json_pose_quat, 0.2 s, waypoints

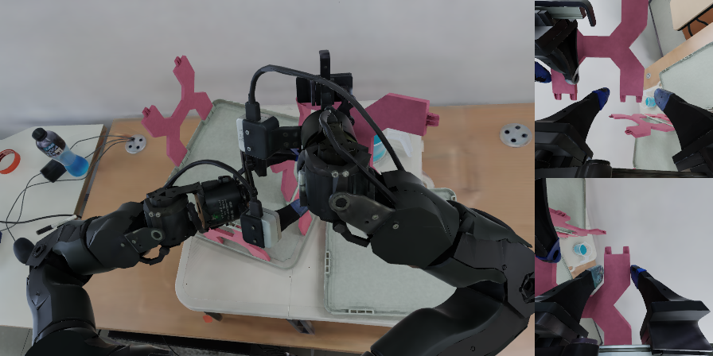R 363 -103 508, 84 23 -49, 52 -6 86, 41. L 299 -75 407, 45 -83 -33, -52 5 -85, 71. Camera -3 -203 993, 44 27 -86, 14 -96 -23
{"right": {"position": [0.363, -0.103, 0.508], "rotation": [0.267, 0.588, 0.633, 0.428], "gripper": 0.041}, "left": {"position": [0.299, -0.075, 0.407], "rotation": [0.016, -0.372, 0.724, -0.581], "gripper": 0.071}}

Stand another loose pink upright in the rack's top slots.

{"right": {"position": [0.364, -0.103, 0.508], "gripper": 0.000}, "left": {"position": [0.299, -0.086, 0.405], "rotation": [0.013, -0.368, 0.725, -0.582], "gripper": 0.072}}
